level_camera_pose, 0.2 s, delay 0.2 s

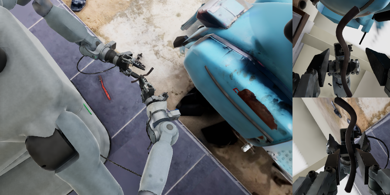R -24 1003 292, -35 37 86, -24 85 -46, 25. L -20 1020 322, 84 -12 -52, 19 -84 50, 54. Camera 1415, 0 98 20, 100 0 0
R494751323465537586476585454025 L495755330584488448519416550054

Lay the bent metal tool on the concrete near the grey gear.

R494751323465537586477585454000 L497755329584488447519415550054
